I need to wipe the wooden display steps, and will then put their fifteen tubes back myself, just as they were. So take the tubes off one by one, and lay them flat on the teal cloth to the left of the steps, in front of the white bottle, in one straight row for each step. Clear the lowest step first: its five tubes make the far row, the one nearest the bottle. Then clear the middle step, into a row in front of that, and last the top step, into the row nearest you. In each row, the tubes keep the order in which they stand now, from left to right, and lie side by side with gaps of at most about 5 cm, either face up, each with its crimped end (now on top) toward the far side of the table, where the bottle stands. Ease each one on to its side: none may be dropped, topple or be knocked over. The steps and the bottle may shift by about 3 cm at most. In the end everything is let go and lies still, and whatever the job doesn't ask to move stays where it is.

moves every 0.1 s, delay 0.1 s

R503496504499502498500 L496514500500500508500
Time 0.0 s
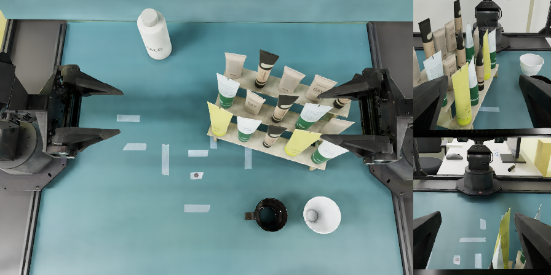C574 R545621291400501502502498600063 L463621293600505501501499400063

R506491508499504495500 L491527500501500517500
R508485510499505495500 L488536500501500522500
R509479511498506496500 L488537500501500523500
R509478511498506496500 L489536500501500522500
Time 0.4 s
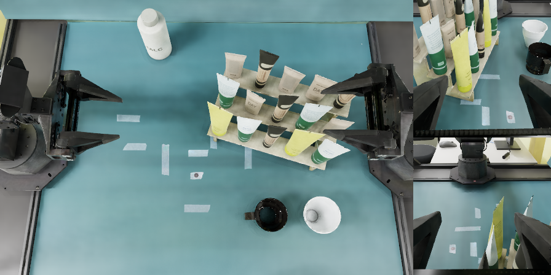C574 R547621293401509506506499600063 L459631293597525501501500400063

R509478511498506495500 L490534499501500522500
R509478510499506495500 L496525499501497516500
R506483506500504497500 L504516499501495508500
R503487503 L511504497504496500500
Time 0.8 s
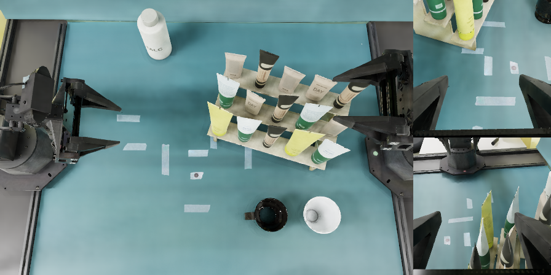C574 R550617297402518512513502599063 L456645294587548505508497400063

R501490501 L512497496506499497500
R503486503501502500500 L513503497507497499500
R503486502 L515503497506495499500
R505483504499503499500 L524506495508490496500
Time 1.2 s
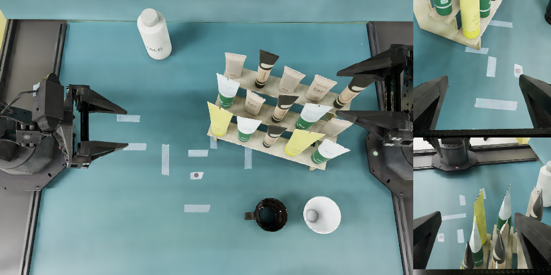C574 R551616299403520515516501599063 L459647294587548511514498401063

R507481506499503497500 L531507494509485493500
R509479508499504496500 L536508494510482492500
R510479509498505496500 L538506493510482491500
R509479511498506495500 L537506495509480491500
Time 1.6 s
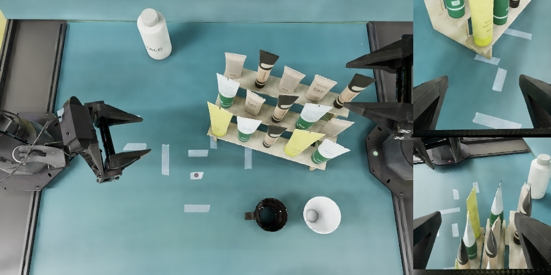C574 R553612301405526519520502598063 L468653292585543531534502406063

R509479510498505495500 L536507495508480491500
R509479511498505495500 L535507494507480491500
R509480511498505495500 L534507495507479491500
R509481511498506495500 L533507495506478491500
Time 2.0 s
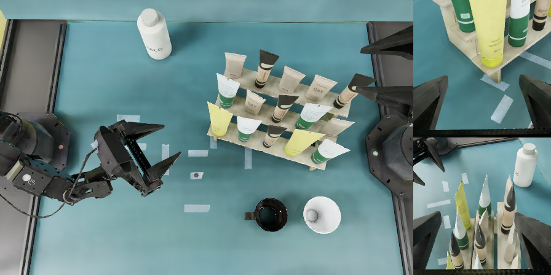C574 R557607305409534524526502596063 L481658291576533555557506418063

R509481510499505495500 L532508495505478490500
R509481510499505495500 L532507495505478490500
R509481511499505495500 L529506495505480491500
R506485507499504497500 L520500496503486493500
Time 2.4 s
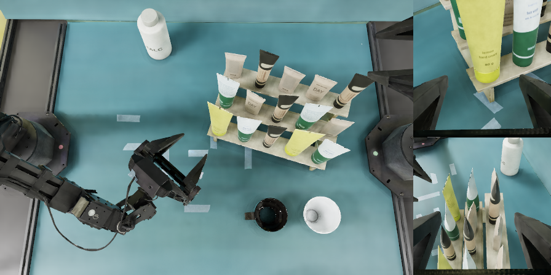C574 R560603308414541529533502595063 L492664289561523576577506436063

R504488506499503497500 L514498505502487493500
R504487504500502498500 L512498511502487493500
R504487505500502498500 L510497513502488493500
R504488505500502498500 L508496511502490494500
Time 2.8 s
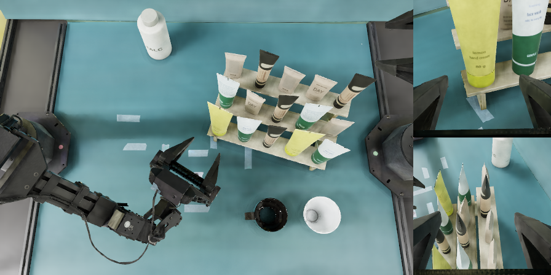C574 R562600311417546532536502593063 L498668291550518585586504449063

R502491503 L505493507501493495500
R502490503500501500500 L504492505501496496500
R502490503500502499500 L504491506501498496500
R503489505 L505491507500499496500
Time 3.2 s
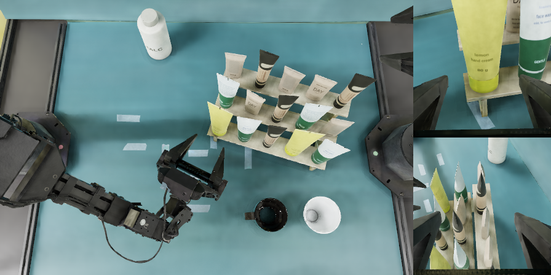C574 R563599312419549533538501592063 L499670293544516588589503455063

R503489503500502499500 L505491508500500496500
R503489504500502499500 L506491507500500496500
R502491503 L504491505
R501493502 L503490502
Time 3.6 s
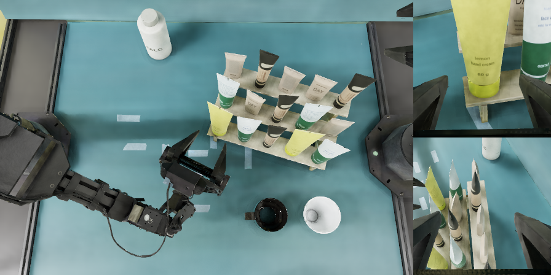C574 R564597313421551534541501591063 L500671296544515589590502455063

R501493501 L502489500
R500493500 L502488500
R500493500 L502488500
R500494500 L502488500
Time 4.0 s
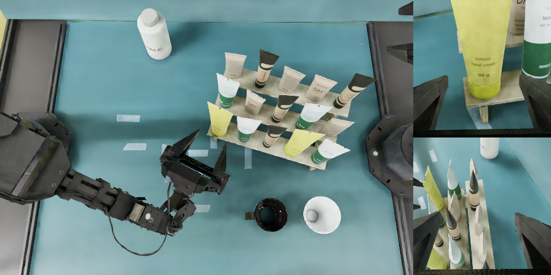C574 R564597313422551535541501591063 L501671296544515589589502455063

R499495500 L502489500
R500497500 L501490500
L501491500
L501494500
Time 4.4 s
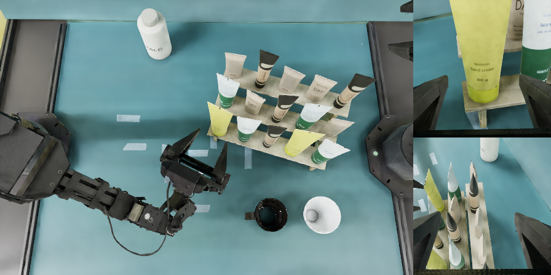C574 R564595313421550535541501591063 L501669296544514589590501455063

L500498500
hold
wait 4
L503503508500501501500
L505505516
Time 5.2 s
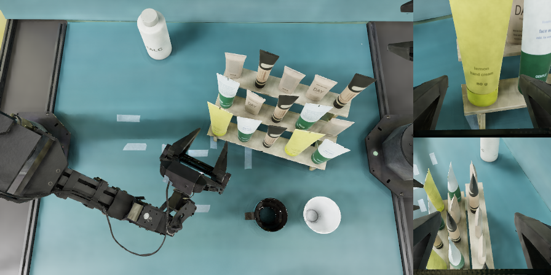C574 R564595314421550535541501591063 L501668297545514588589500455063

L505506518
L503508517
L503510513
L503510510
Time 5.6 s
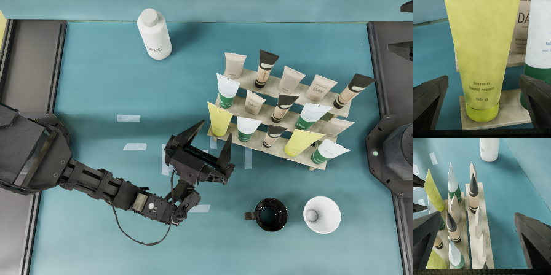C574 R564595314421550535541501591063 L504668302545514588589498455063

L501511508501501503500
L501512508502501503500
L502512507501500503500
L502513508501500503500
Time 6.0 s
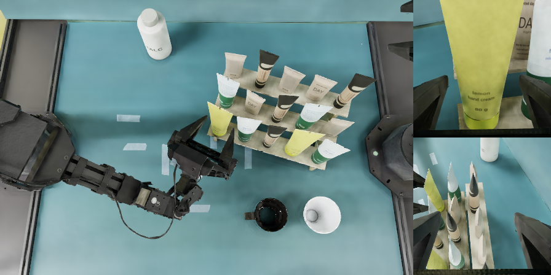C574 R564595313421550535541501591063 L505669304545513588589498455063

L503512507
L503510505
L502509502
L500508500
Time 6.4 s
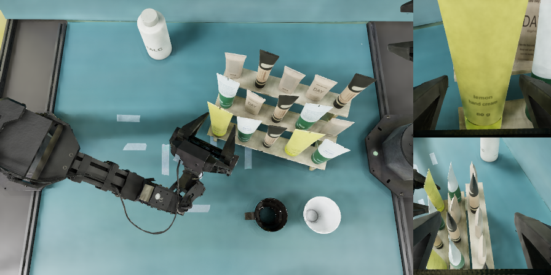C574 R564595313421550535541501591063 L506670306545513588589499455063

L500508500
L500508500
L500506501
L500504500
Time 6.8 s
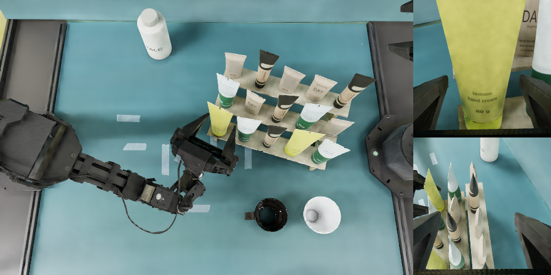C574 R564595313421550535541501591063 L506672306545514588589500455063

hold
hold
hold
hold
L500499500500500500467
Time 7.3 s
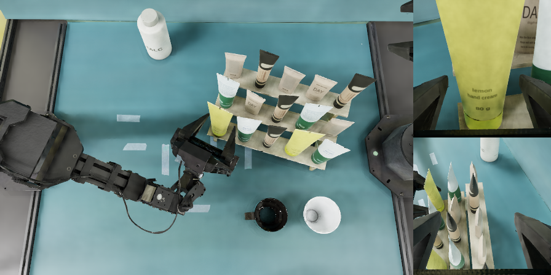C574 R564595313421550535541501591063 L506672306545514588589501455063

L500499500500500500467
L499500500500500500480
L500499500500500500488
L500499500500500500488
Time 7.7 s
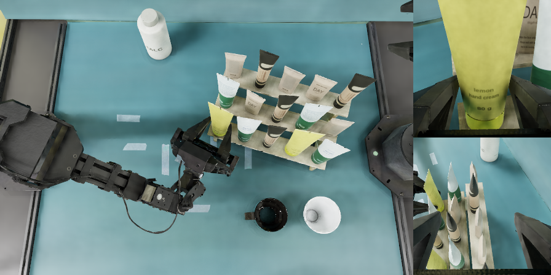C574 R564595313421550535541501591063 L506672306545514588589501455042

L499500500500500500489
L498488498
L497476495
L497477495
L498484495
L498493496
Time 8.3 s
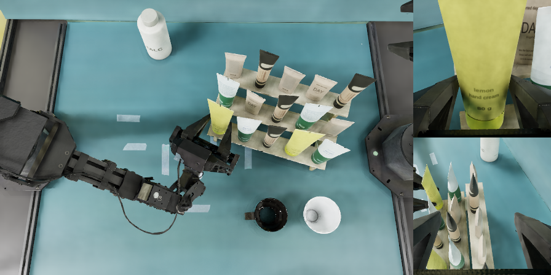C574 R564595313421550535541501591063 L506668306544514589589501455042

L498494497
L498494496
L498494496
L498496497
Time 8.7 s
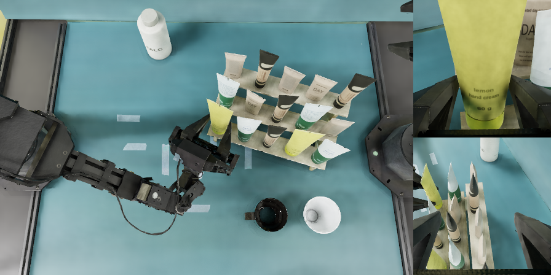C574 R564595313421550535541501591063 L505667306544514589589500455042

L499497499
hold
hold
hold
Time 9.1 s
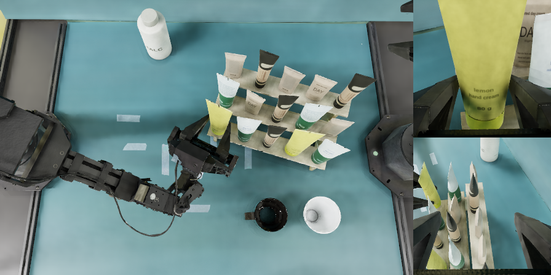C574 R564595313421550535541501591063 L505666305545514588589500455042

hold
L488500496495499502490
L476500490490498503490
L467501490484497503490
L462505494480496504490
L460508500478495505490
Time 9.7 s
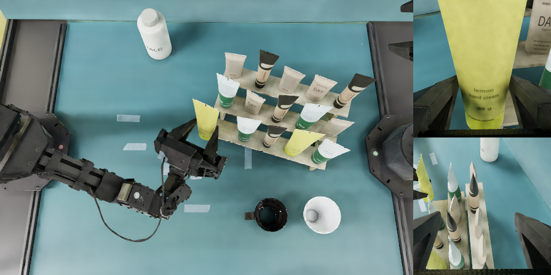C574 R564595313421550535541501591063 L496666303542527587591497458042

L459511503478495506490
L460511505478495506490
L460512507478495506490
L460513508477494506490
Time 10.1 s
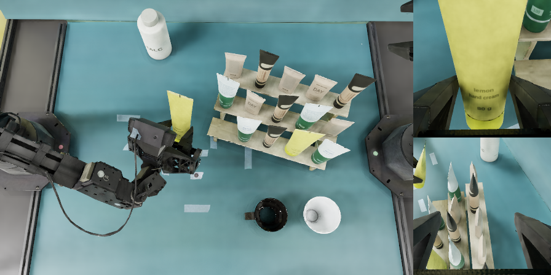C574 R564595313421550535541501591063 L482668303535552578593492464042

L460514508477494506490
L460514509478494506490
L461515508478494506490
L461516508478494505490
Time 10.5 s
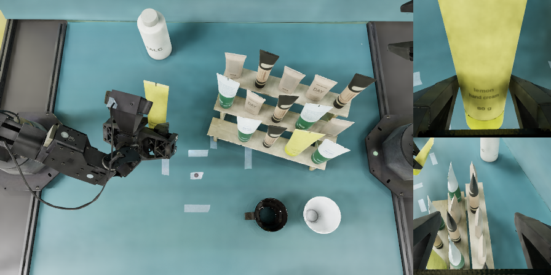C574 R564595313421550535541501591063 L468670306526573563595490472042

L461516508477494505490
L461517508477494506490
L461517508477493506490
L462517508477493506490
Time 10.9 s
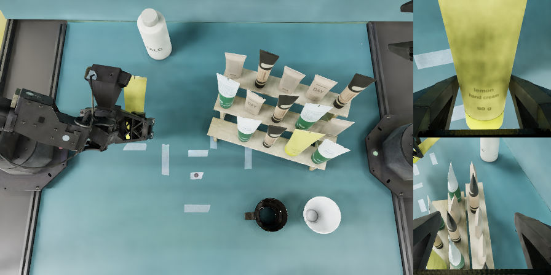C574 R564595313421550535541501591063 L454674309519589542597490479042

L463518507477493506490
L464518507477492506490
L464518507477492506490
L464519507477492506490
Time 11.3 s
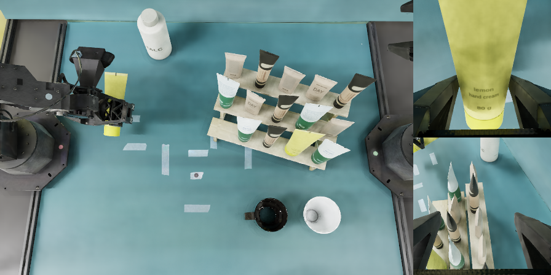C574 R564595313421550535541501591063 L440678312510598518599492486042

L464520507477491506490
L467521506478491506490
L472521505480492505490
L477519503483493505490
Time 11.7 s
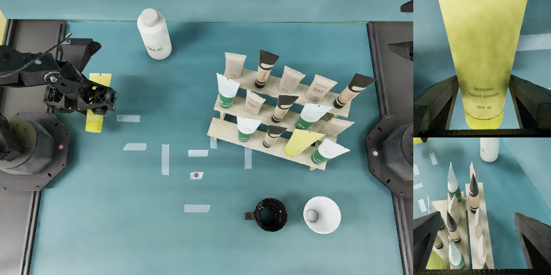C574 R564595314421550535541501591063 L427683315504600494600496493042

L485519502487494504490
L491519501491496503490
L494519500493497503490
L496517500495497502490
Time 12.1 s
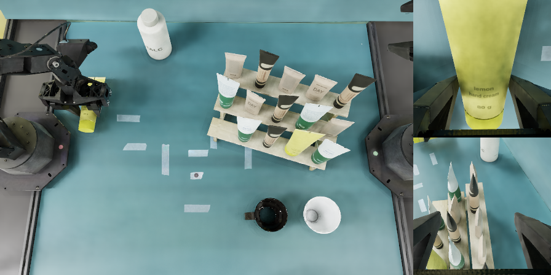C574 R564595314421550535541501591063 L421688317501598481600499497042

L497515500496497502490
L496514500496497502490
L496514500496497502490
L496514500495497502490
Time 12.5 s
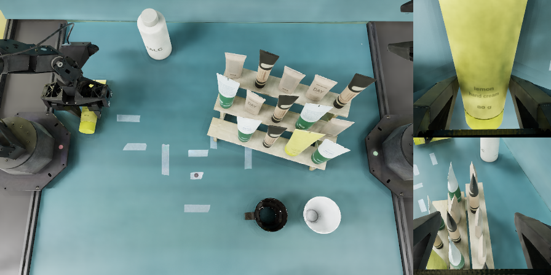C574 R564595314421550535541501591063 L421691317500598479600499497042

L497512500496497502490
L498509500497497502490
L499507499498497502490
L499506499498498501490
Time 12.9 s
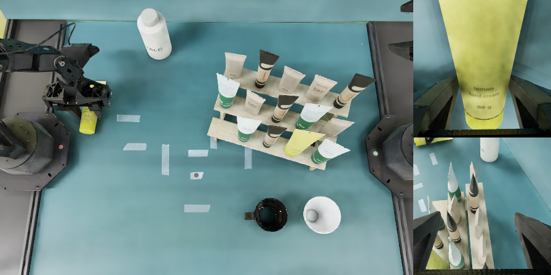C574 R564595314421550535541501591063 L420693317500597477600500498042

L499506499498498501490
L499506499498498502490
L498504499498498501490
L499502499
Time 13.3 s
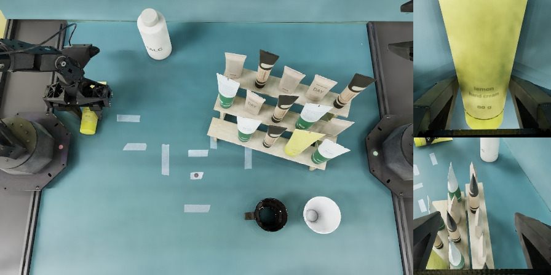C574 R564595314421550535541501591063 L420694317500597476600500499042

L499502499
L499502500
L499502500
L499502500
L499502499
L499502499
L499502500
L499502499
L499502499
L499501499499500501509
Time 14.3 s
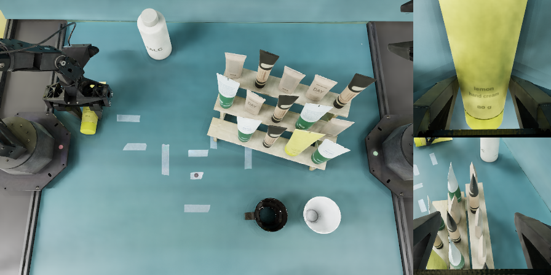C574 R564595314421550535541501591063 L420694317500597475600500500042

L499500499
L499500500500500501520
L500500500500500501520
L500500500500500500512
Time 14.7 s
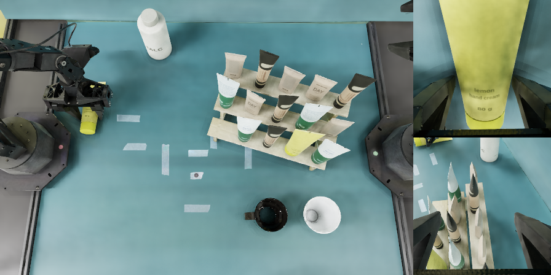C574 R564595314421550535541501591063 L420694317499597475600501500055

hold
hold
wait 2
L503493504
L505487507
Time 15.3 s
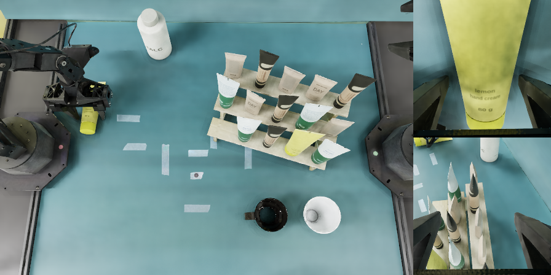C574 R564595314421550535541501591063 L419694317499597474600501500061

L511472508505501499500
L515461508510501498500
L526465500515503498500
L533475494517504497500
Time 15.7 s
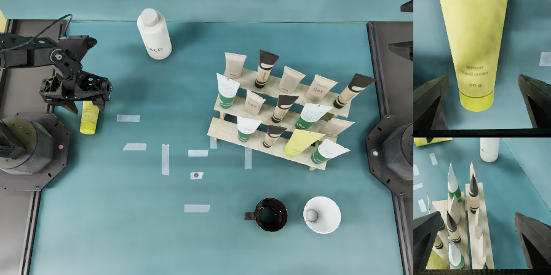C574 R564595314421550535541501591063 L423685318499598481600501501061

L532484492515505497500
L534486492516504497500
L537487492517503497500
L535488491515505497500
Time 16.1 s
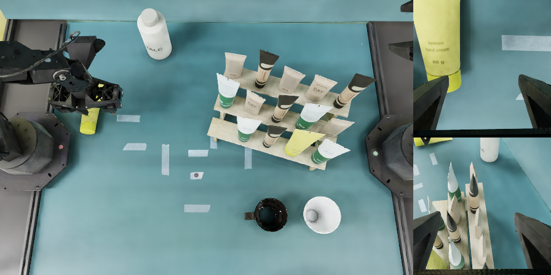C574 R564595314421550535541501591063 L433680315500600499600500499061

L536489491515505496495
L538489491517504497495
L536490491515504497500
L537490490516505497500
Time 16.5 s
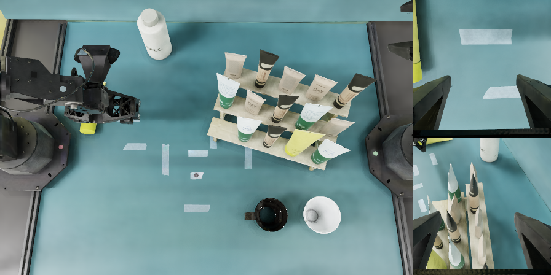C574 R564595314421550535541501591063 L446676309504598519600497495057

L539489490517504497500
L535490489515504497500
L536490488515505497500
L539489489517504497500
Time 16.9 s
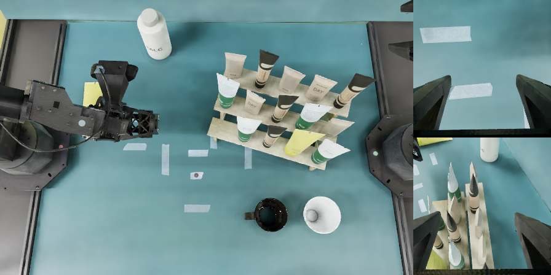C574 R564595314421550535541501591063 L456674306506594534600496492057

L535490490515504497500
L537489488516504497500
L540489489517503497500
L536489489515503497500
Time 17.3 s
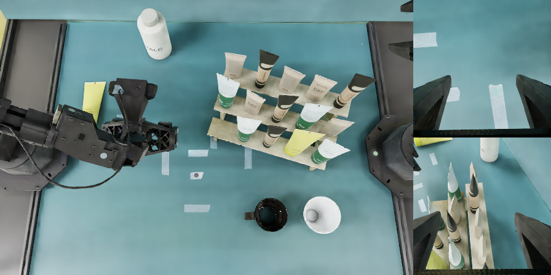C574 R564595314421550535541501591063 L469673302509584553599496489057

L536489488515504497500
L539488488517503496500
L535488488515503497500
L537488487515504496500
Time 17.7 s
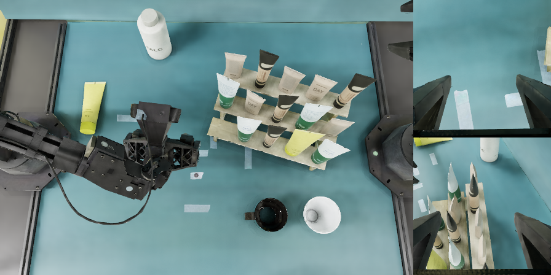C574 R564595314421550535541501591063 L479671298512575565599497486057

L540487488517503496500
L536487488515503496500
L536486487515503496500
L540485487516503495500
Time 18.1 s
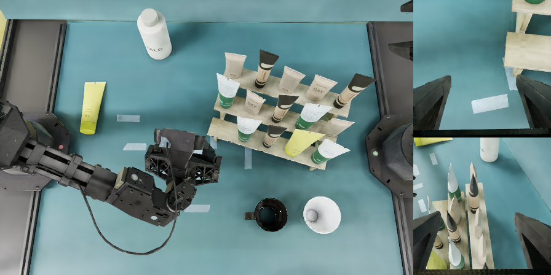C574 R564595314421550535541501591063 L490670294515562577598499482057

L535487489514502495500
L536486488515503495500
L538485488516503495500
L535485489515503496500
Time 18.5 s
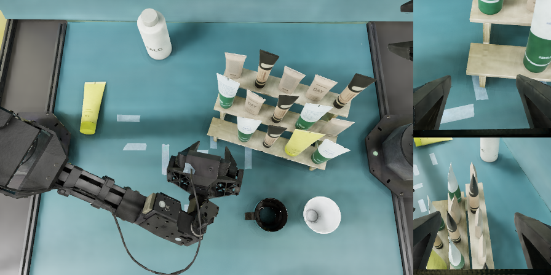C574 R564595314421550535541501591063 L502669291518547587598500480057

L531486492514503496500
L528487496512503496500
L524487499511502495500
L521487499509502496500
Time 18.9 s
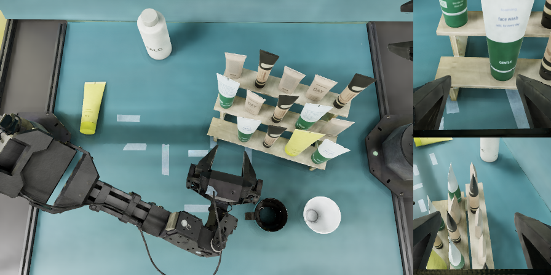C574 R564595314421550535541501591063 L512670289521532592597502477057

L516486499507501496500
L511486502504501496500
L508488505502500497500
L507488508501500497500
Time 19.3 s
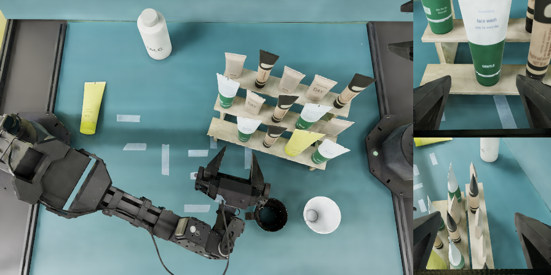C574 R564595314421550535541501591063 L516670288523525594597503476057

L507489510500500497500
L506488510500500496500
L505488507500500497500
L503488505
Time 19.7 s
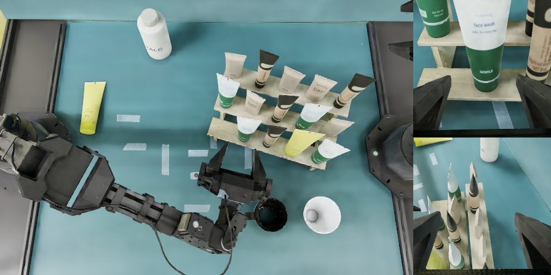C574 R564595314421550535541501591063 L517671291523525594597503476057

L503487502501501497500
L503487502501501497500
L502487502
L502487501
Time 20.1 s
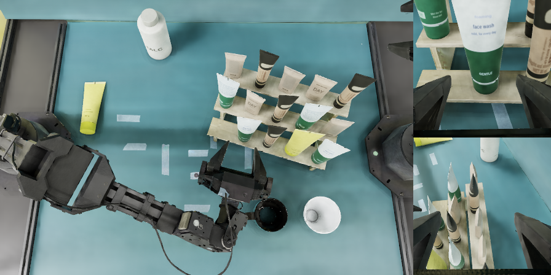C574 R564595314421550535541501591063 L517671291523525594597503475057

L502488501
L501489501
L501491501
L501494501
